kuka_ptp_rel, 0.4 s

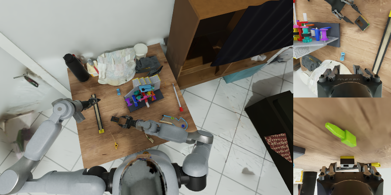R joints -37 62 -46 102 -145 23 -1, 375 184 24, 32 81 -49, -93 37 0, 55. L joints -57 -1 90 -117 12 -29 57, 461 288 254, 43 -33 -84, -31 82 -48, 36. Camera 78 -21 1264, 36 -2 -93, -8 -100 -1

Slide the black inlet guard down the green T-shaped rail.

R: PTP_REL {A1 0.26, A2 2.00, A3 -0.30, A4 -2.26, A5 -0.32, A6 -0.31, A7 0.00}
R: GRIP(56.4)
L: GRIP(36.5)
